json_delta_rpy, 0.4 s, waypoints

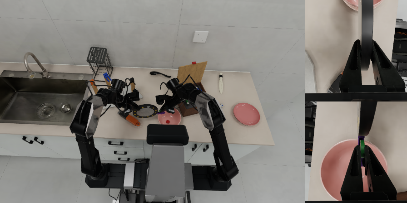R 332 -13 155, -6 56 -83, 99 12 0, 4. L 314 130 200, 9 -69 -71, -99 -12 0, 11. Camera -172 47 1051, 53 0 -85, 2 -100 2

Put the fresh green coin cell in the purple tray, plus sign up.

{"right": {"position": {"x": -0.5, "y": 1.0, "z": -7.1}, "rotation": {"roll": -0.2, "pitch": 0.1, "yaw": -0.2}, "grip": 0.00}, "left": {"position": {"x": 0.1, "y": 0.0, "z": 0.0}, "grip": 0.00}}
